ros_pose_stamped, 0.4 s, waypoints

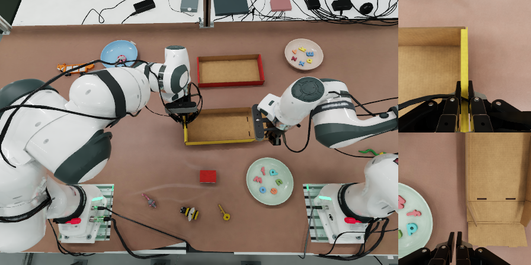R 247 -236 147, -1 -1 -100, 100 3 -1, 7. L 329 107 56, -49 -2 -87, -4 100 0, 10. Camera -12 26 938, 33 2 -94, -1 -100 -2
right_pose: {position: {x: 0.2469, y: -0.2363, z: 0.1468}, orientation: {x: -0.697, y: -0.717, z: 0.005, w: 0.001}}
right_gripper: {position: 0.0075}
left_pose: {position: {x: 0.3289, y: 0.1072, z: 0.0562}, orientation: {x: 0.020, y: -0.967, z: 0.007, w: 0.255}}
left_gripper: {position: 0.0104}

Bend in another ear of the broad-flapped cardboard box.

right_pose: {position: {x: 0.2473, y: -0.2363, z: 0.1468}, orientation: {x: -0.697, y: -0.717, z: 0.005, w: 0.001}}
right_gripper: {position: 0.0081}
left_pose: {position: {x: 0.3308, y: 0.1055, z: 0.0453}, orientation: {x: 0.018, y: -0.968, z: 0.006, w: 0.250}}
left_gripper: {position: 0.0004}
